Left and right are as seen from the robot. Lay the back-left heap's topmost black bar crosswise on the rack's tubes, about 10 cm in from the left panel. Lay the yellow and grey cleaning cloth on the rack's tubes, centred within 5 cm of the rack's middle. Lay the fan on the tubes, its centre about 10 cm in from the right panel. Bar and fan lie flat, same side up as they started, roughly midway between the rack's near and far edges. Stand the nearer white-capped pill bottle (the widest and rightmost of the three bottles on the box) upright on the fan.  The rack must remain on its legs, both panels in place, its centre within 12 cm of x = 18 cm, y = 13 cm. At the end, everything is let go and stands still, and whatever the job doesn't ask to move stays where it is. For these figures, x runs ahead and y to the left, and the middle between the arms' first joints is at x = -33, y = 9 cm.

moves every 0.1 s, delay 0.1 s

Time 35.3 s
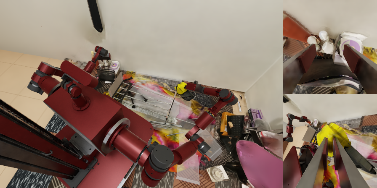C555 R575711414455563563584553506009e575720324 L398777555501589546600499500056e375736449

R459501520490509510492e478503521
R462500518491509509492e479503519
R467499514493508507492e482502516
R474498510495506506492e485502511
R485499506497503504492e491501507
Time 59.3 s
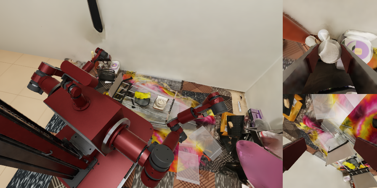C555 R596732370506599516412513455093e549722343 L397777557500589546600501499041e370735452

L495434484e515493503
L493442481e514493502
L493455482500499499490e512494502
L495473488e507496501
L499490495e503498501
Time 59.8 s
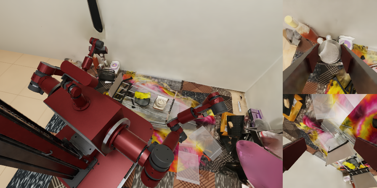C555 R596732370506599516412513455093e549722343 L394750549500589546600500499041e376732454

L500498499
hold
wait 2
L508501500500502499490e502499500
L530502498500508499490e507498500
L560504493499516499490e514496500
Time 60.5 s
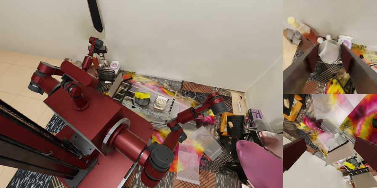C555 R596732370506599516412513455093e549722343 L398750548503589546600500495041e379731453

L589505486499523499490e522493499
L611505475499529498490e528491498
L627504459499534497490e533488496
L636502441499537497490e537486495
L638500424499539498490e540483493
